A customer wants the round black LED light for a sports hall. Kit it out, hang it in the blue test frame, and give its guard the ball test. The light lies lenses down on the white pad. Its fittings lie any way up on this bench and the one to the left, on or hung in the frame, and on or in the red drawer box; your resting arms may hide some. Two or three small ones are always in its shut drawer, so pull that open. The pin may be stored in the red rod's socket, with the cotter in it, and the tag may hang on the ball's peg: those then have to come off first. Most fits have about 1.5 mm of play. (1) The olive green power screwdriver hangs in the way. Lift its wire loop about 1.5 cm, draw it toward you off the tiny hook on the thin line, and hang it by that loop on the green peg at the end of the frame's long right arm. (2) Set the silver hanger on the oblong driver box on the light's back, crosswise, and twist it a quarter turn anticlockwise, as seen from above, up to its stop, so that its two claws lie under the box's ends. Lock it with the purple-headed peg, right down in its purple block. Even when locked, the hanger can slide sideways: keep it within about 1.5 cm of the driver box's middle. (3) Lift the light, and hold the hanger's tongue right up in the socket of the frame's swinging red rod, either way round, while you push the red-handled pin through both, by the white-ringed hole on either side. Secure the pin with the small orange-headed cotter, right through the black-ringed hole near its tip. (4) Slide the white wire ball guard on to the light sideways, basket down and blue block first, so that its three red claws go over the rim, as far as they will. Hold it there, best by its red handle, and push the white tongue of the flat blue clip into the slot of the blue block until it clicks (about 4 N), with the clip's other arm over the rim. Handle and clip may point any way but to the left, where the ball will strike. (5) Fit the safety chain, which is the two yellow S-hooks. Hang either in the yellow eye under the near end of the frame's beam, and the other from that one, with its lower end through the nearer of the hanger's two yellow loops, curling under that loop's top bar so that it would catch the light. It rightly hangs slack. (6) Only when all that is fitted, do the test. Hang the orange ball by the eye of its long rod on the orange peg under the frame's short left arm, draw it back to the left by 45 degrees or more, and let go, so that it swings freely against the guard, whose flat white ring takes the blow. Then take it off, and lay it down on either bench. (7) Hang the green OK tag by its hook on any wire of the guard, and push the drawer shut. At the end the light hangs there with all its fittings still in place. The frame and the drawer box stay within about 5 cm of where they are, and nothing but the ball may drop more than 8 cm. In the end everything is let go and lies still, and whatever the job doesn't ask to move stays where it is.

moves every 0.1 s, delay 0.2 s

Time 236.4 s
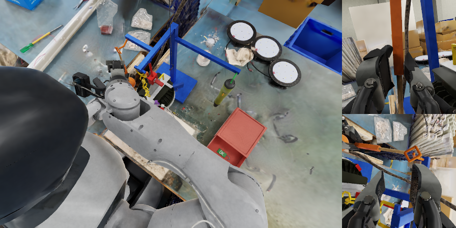C572 R450630337467546583515416553032e531593234 L448681362566451557571514431013e350693273

L507507511
L508507508499500498490
L509507505498500497490
L509505500498500496490
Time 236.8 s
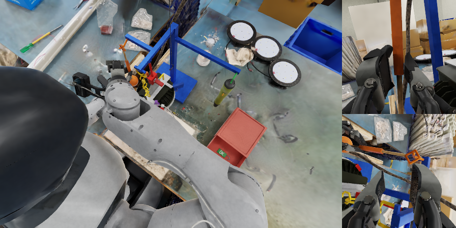C572 R450630337467546583515416553032e531593234 L451683367566451557571514431013e354695277

L507502497498500496490
L505500497498500498490
hold
hold
